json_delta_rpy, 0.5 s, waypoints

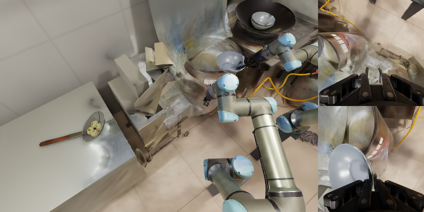R 466 -184 222, 46 19 -87, -82 -27 -50, 5. L 385 253 300, 41 -14 -90, -41 85 -32, 26. Camera 1 745 1122, 50 -24 -83, -55 -83 -9

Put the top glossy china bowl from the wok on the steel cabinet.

{"right": {"position": {"x": -17.4, "y": 153.3, "z": -20.4}, "rotation": {"roll": 0.0, "pitch": 0.1, "yaw": 20.7}, "grip": 0.00}, "left": {"position": {"x": 8.7, "y": -86.2, "z": -30.8}, "rotation": {"roll": -15.3, "pitch": 8.9, "yaw": 20.2}}}
